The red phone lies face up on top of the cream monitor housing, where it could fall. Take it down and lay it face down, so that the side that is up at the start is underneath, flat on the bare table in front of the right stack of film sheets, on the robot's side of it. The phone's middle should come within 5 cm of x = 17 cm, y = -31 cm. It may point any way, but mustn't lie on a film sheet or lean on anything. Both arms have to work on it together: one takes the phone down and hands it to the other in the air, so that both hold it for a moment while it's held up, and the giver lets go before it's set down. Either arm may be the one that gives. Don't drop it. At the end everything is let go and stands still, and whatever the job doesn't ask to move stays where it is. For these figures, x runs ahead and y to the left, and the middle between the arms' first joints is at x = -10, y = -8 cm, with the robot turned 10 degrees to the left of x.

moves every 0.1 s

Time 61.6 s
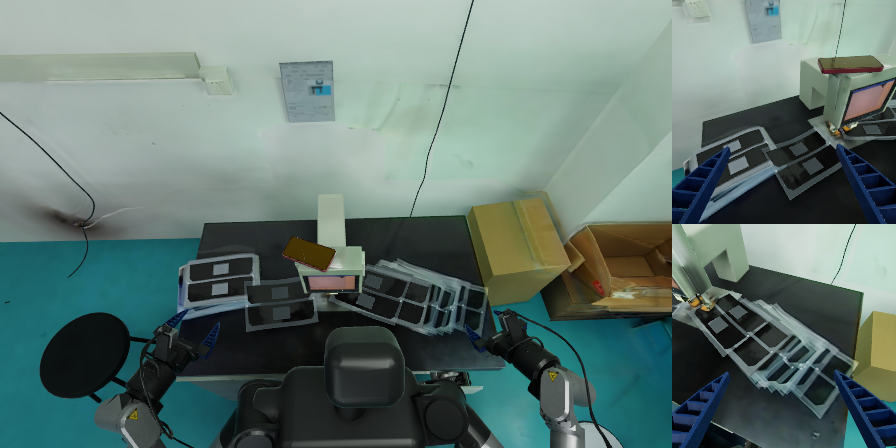C556 R602772342467558575591499541102e603737228 L396745336535530589593500464102e399769237

R492498504500497500500
R484496509500494500500
R469492516499490499500
R459490521499488499500
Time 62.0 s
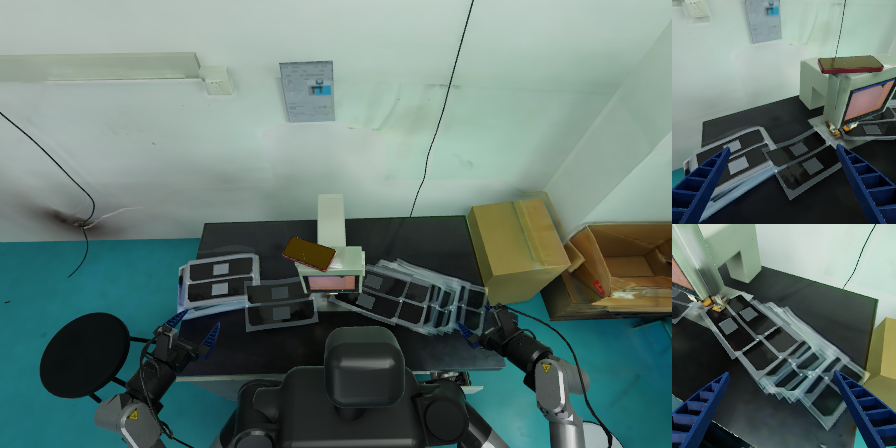C556 R593770346461559571587499549102e607735233 L396745336535530589593500464102e399769237

R449487526499486498500
R443486528499485499500
R440486528499485498500
R440487527499486498500
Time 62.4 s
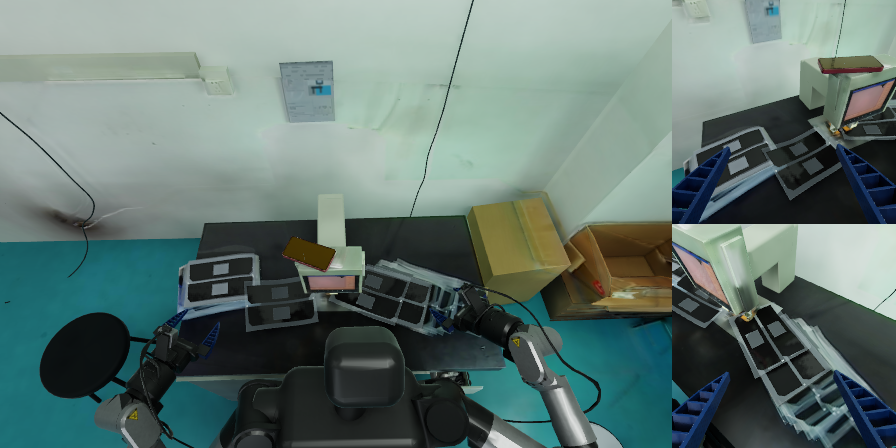C556 R570765356449560561576500564102e617727249 L396745336535530589593500464102e399769237

R439487526500486498500
R439488525500487499500
R439488525499488499500
R440488525499489498500
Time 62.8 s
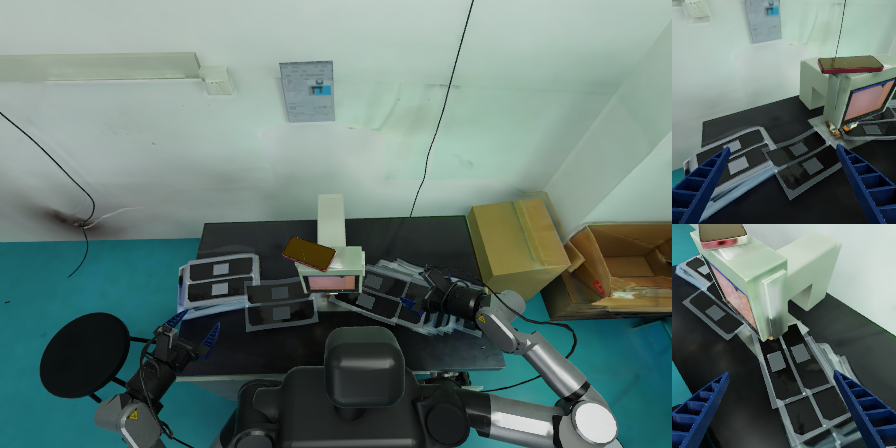C556 R545760366440562551565500576102e621714273 L396745336535530589593500464102e399769237

R440487526500490498500
R439487525500490499500
R440488525500490499500
R440488526500491499500
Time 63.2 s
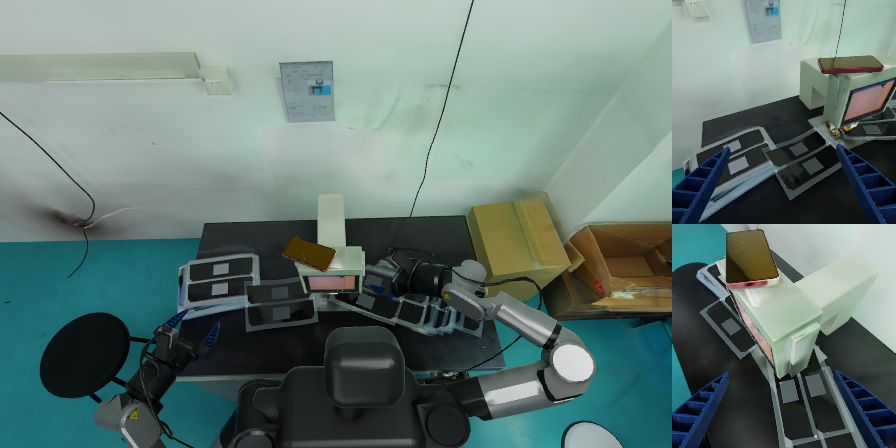C556 R521755375435563542554500584102e613701299 L396745336535530589593500464102e399769237

R439488526500492499500
R439487525500492499500
R439487525500492499500
R439488525500492499500
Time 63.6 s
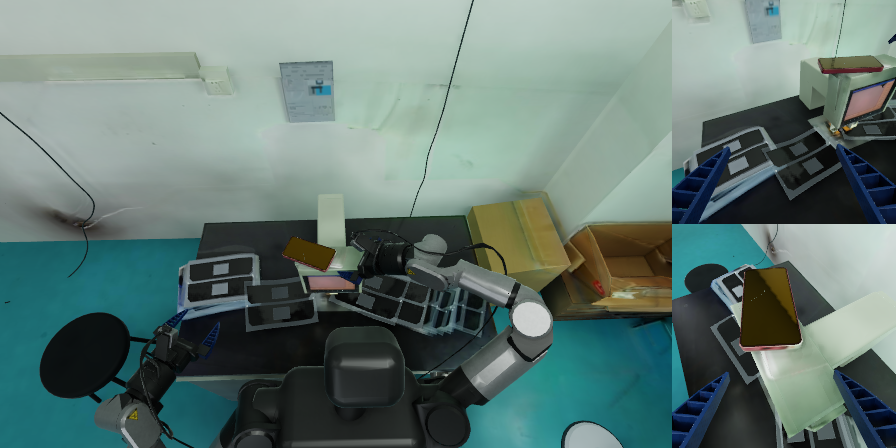C556 R496750385431564534544500590102e596694319 L396745336535530589593500464102e399769237

R446491522500494500500
R454492519500495500500
R468494514499496500500
R476495509
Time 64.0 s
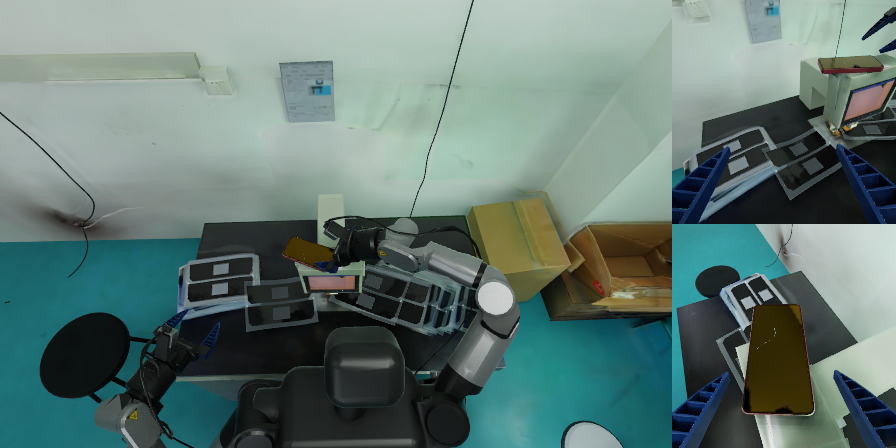C556 R479747391429564529538500592102e582694330 L396745336535530589593500464102e399769237

R489498505
R496500501
hold
hold
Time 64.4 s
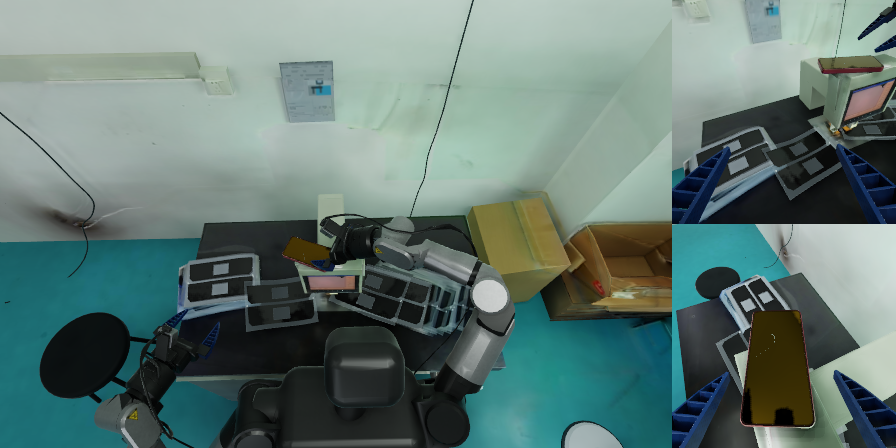C556 R477747392429564529538500592102e579694331 L396745336535530589593500464102e399769237

R494505500
R489511501
R484520502
R482525504
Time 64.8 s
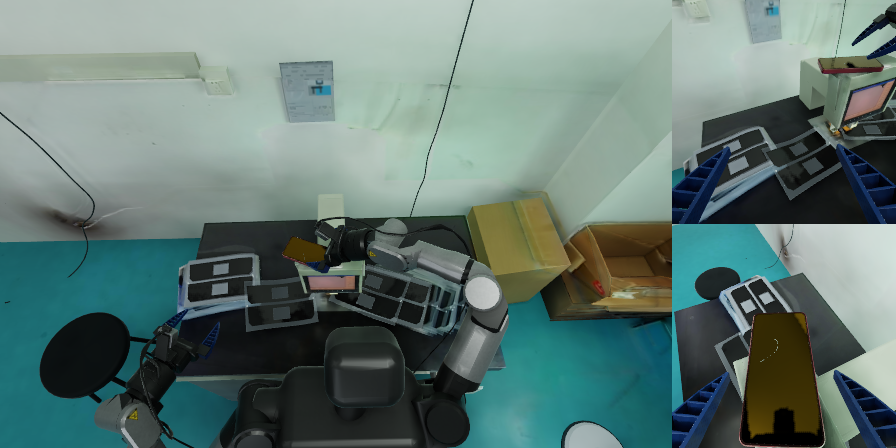C556 R472751392429564529538500593102e576695333 L396745336535530589593500464102e399769237

R483524504
R486520505
R491513504
R495509503
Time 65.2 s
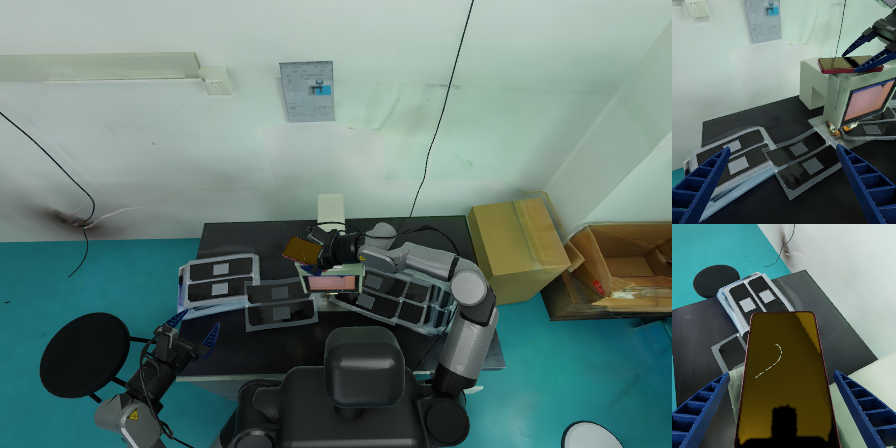C556 R467758393429564529538501593102e571697336 L396745336535530589593500464102e399769237

R498504502500500500463
R499503501500500499463
R499501501501500500477
R499501500500500500483
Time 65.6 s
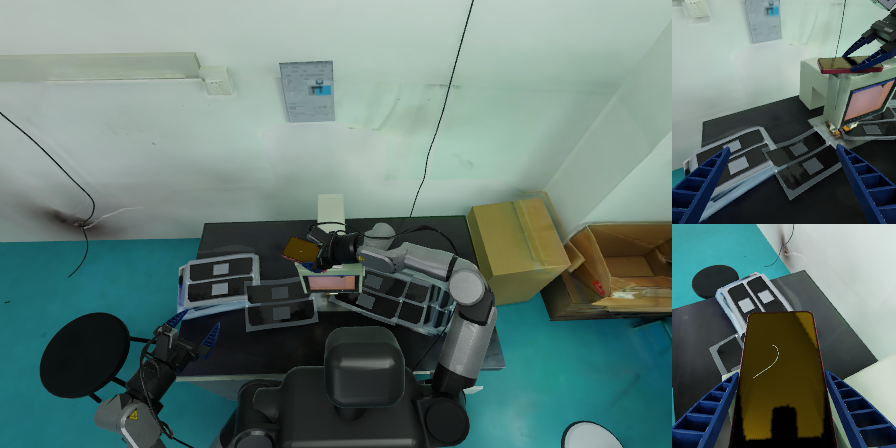C556 R467759394429564529538500593083e570697337 L396745336535530589593500464102e399769237

R500501500500500500483
R500501500500500499483
R501494499 L506494500502502501500
R502488498499500500490 L513489500504505502500
R508476493495500504490 L524479500507509505500e495488495
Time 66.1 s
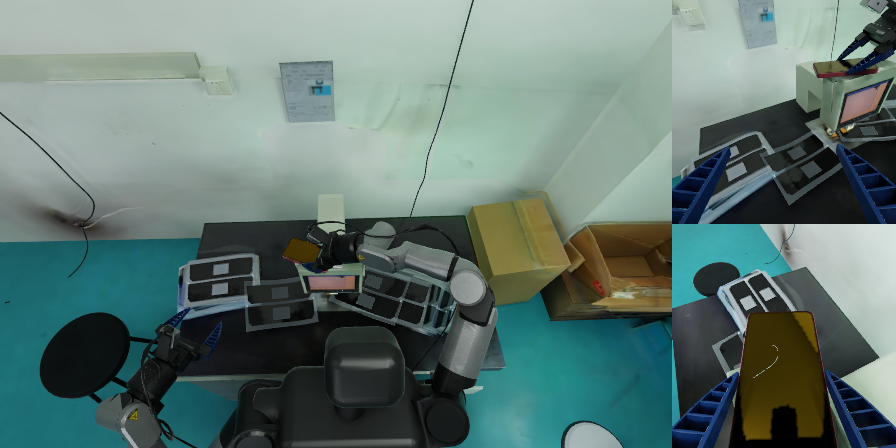C556 R467758393430565528538501593083e571697336 L398743336537528588592502461102e399770238

R514466489491501507490 L532473500509511506500e493484494
R523468483485502511490 L539472500510514507500
R528473478480501513490 L545469501512517509500
R532482477478501514490 L548470502514518509500
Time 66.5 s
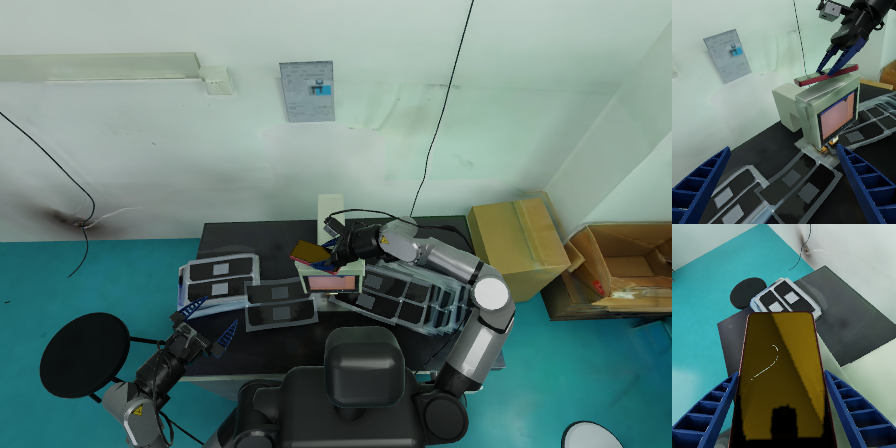C556 R477745383420559512536531588083e583700333 L416730337554519582579521443102e394766241

R531485478479502514490 L548473503514518509500e484492519
R530491479478502514490 L548479504513518508500e484491520
R528493478478501514490 L548484504512518509500
R527497480478501513490 L548487505513518509500
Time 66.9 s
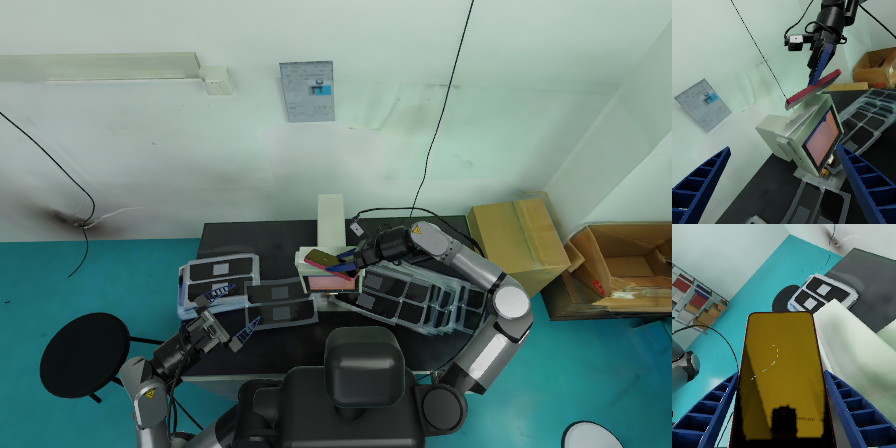C556 R488742375412547497529560574083e594707330 L433722339569513571562540432102e388763249

R527498481478501513490 L547490505514518508500
R525500482478502513490 L547495506514518508500
R524500483478502513490 L547498507513518509500
R523501482478501513490 L546502508513518509500
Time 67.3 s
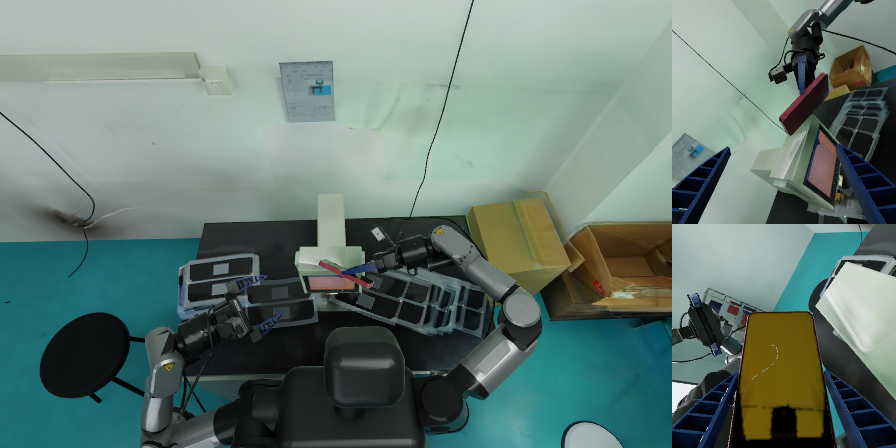C556 R499741366404524485515587546083e603715325 L454719343585511552534563430102e381760265

R522503484477501513490 L545505508513518509500
R520504485477501513490 L544509509512518508500
R519505486478501513490 L544512510512518508500
R517506487477501513490 L544516512512518509500
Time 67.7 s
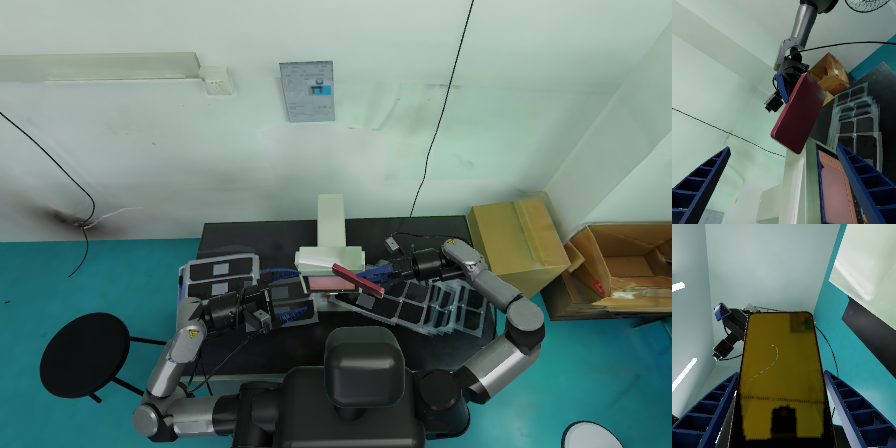C556 R507741361402501482498599515083e608722321 L472724348594515531507579439102e379753282

R516506489477501513490 L543518512513518509500
R514506490477500513490 L543522513513518508500
R512507491477500513490 L543524513513518508500
R509507492480500511490 L538523512511515508500
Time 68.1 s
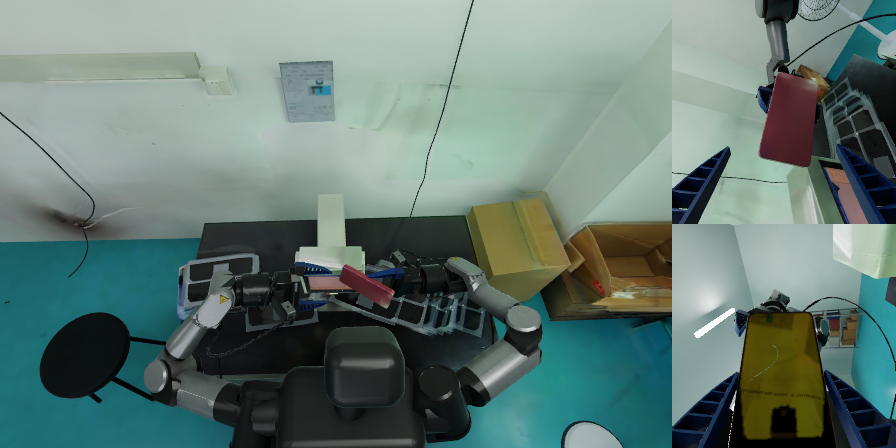C556 R513743357403478487481597483083e610729319 L488733354597524510483588456102e383749302

R507506494482500510490 L533521510509513507500
R504503496487500507490 L523516507507510504500
R502504497491500505490 L517511505505507503500
R501501499496500503490 L508505503502503501500
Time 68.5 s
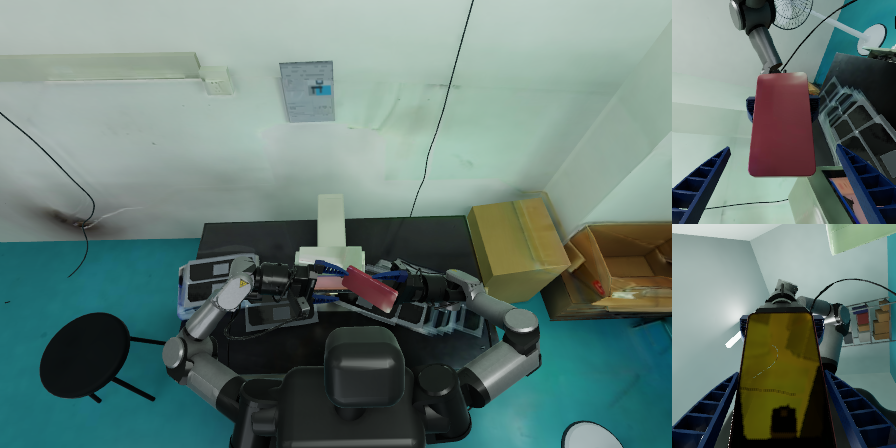C556 R515745356405469492473591467083e611733318 L497739357596530501472590467102e390751314

R500500499 L503501501
R500499499
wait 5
L507503501
L513505503
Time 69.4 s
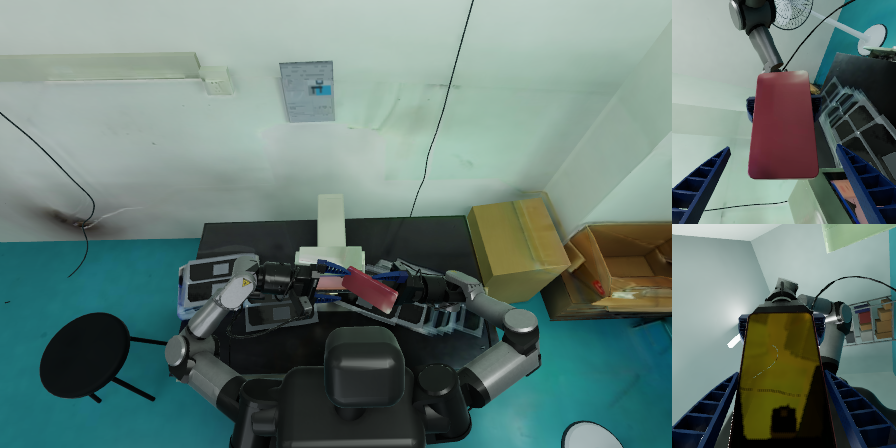C556 R515745356406468491472590467083e611734318 L499740357596529501473590466102e392752316

L521507503
L525508504
L524507503
L520506502
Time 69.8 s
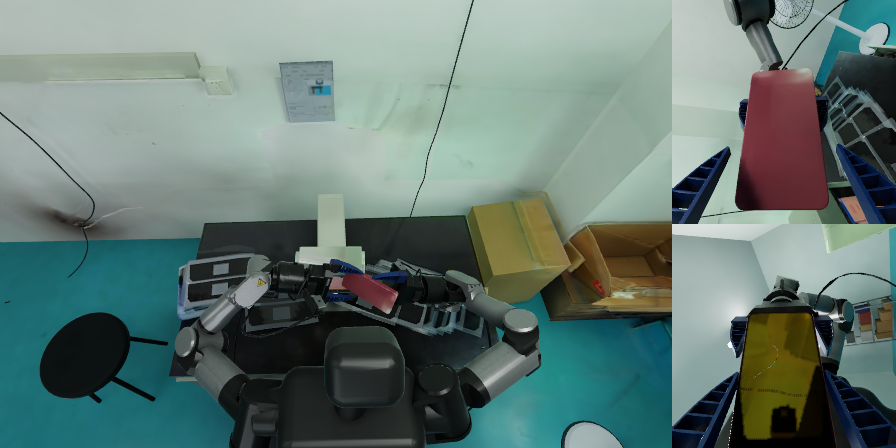C556 R515745356406468491472590467083e611734318 L508744359596529501473590466102e396753320

L514504501
L509502501
L504500501500500500464
L502499500500500500464
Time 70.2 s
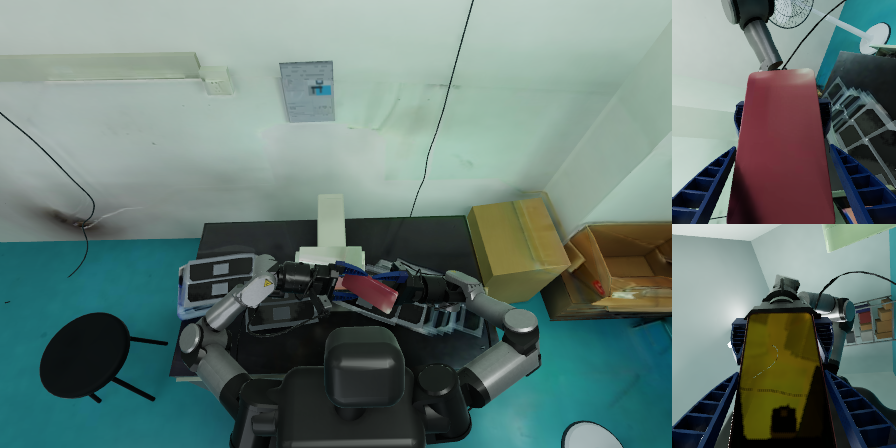C556 R515745356406468491472590467083e611734318 L511745360596529500472590466085e398754322

L501499500501500500477
L500499500501500501486
L500499500500500501485
L500500500500500500485
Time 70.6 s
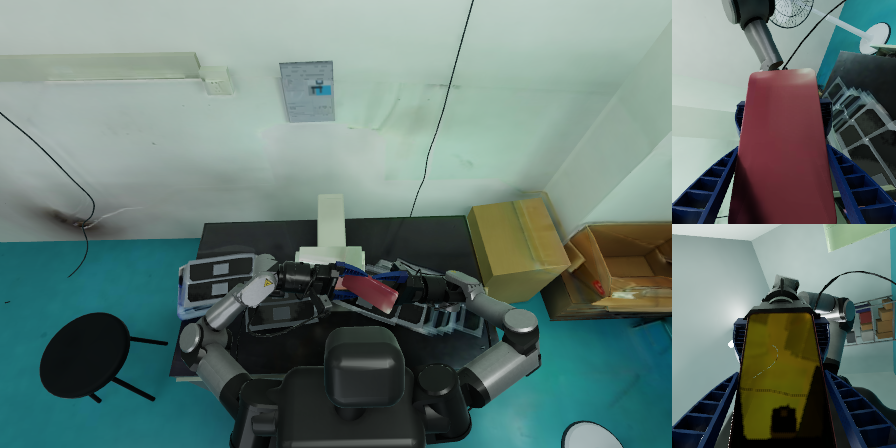C556 R515744356406468491472590467083e611734318 L511744360596530500472590466082e398754322

hold
hold
hold
hold
R500500500500500500519
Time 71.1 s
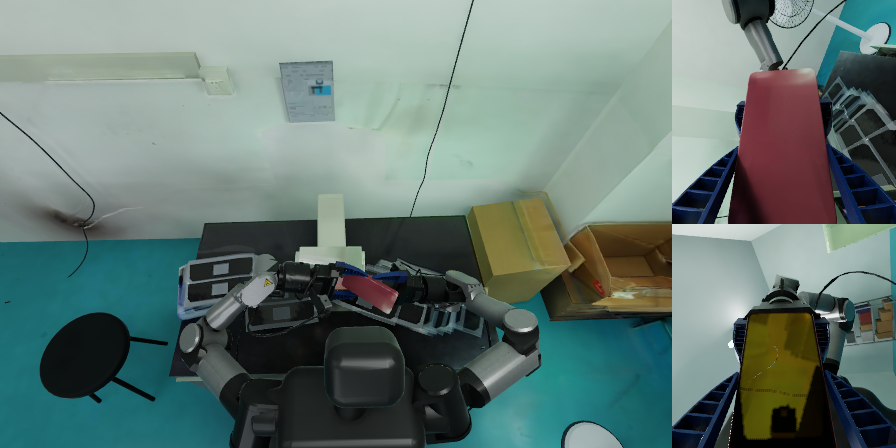C556 R515744356406468492472590467084e611734318 L511745360596530500472590466082e398754322

R500500500500500500519
R502501500500500500515
R503502500
R515508508500502497500
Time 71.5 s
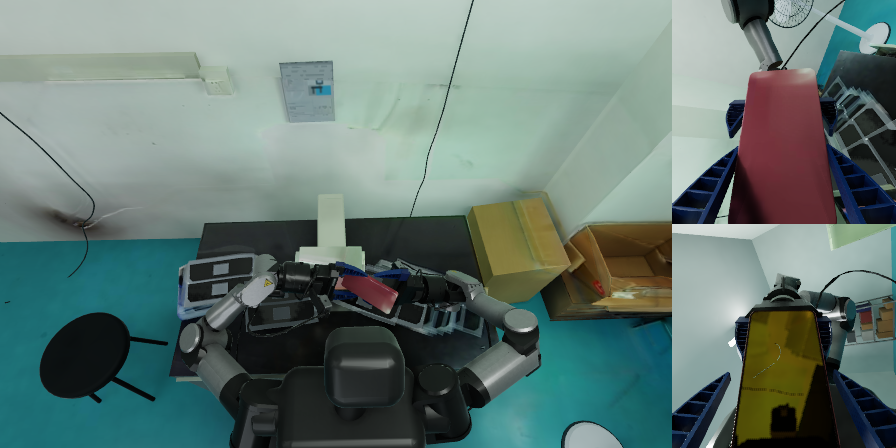C556 R516744356406468491472590467101e611733318 L511745360595530500472590466082e398754322

R526513516500504495500
R533517537502511488500 L504505496498499501490
R533518551503515482500 L508511493495498502490
R524510550503515483500 L514523486490496504490
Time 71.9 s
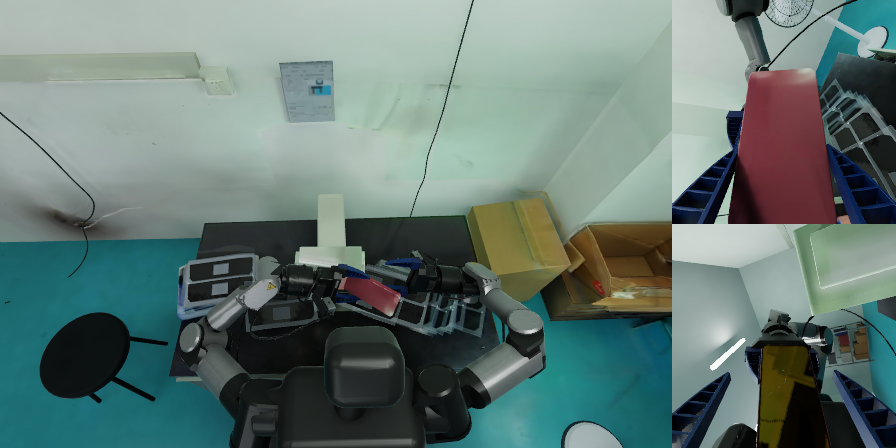C556 R527751372401485505484595473101e612730316 L513748358595531501472587460082e398754322

R513503541503512486500 L519531483486494505490
R505500529502508489500 L525542477482493506490
R503499522502507492500 L529548475480491507490
R501500511501504496500 L532550473479492507490
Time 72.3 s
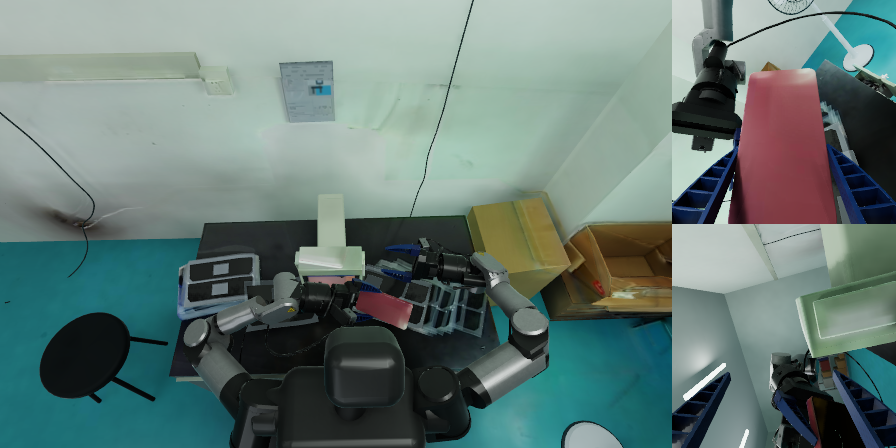C556 R528751383401498516494597477101e612725316 L524766351592540504473569433082e401756324

R501501503 L533549474479492506490
R501502501 L533550477480492506490
R501502501 L532551477480493506490
L531553480479492506490
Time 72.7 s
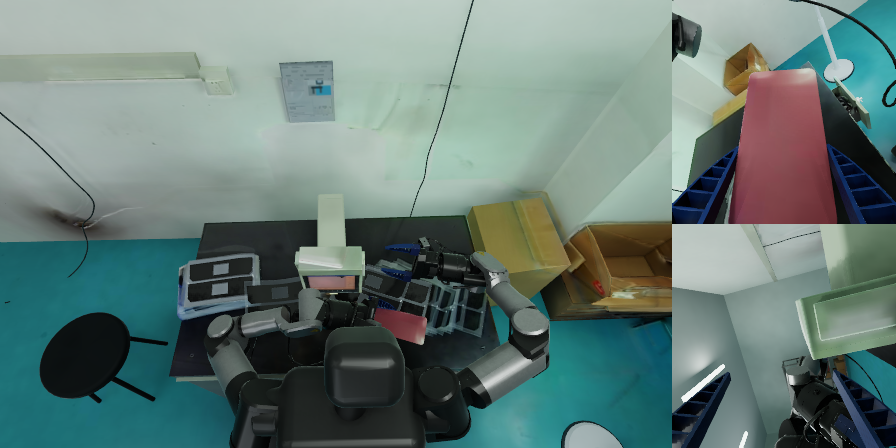C556 R528751383401498516494597477101e612725316 L537787342588548502478544413082e413766326

L530555483480492507490
L529556484481492506490
L527557486482492505490
L524559488483493505490
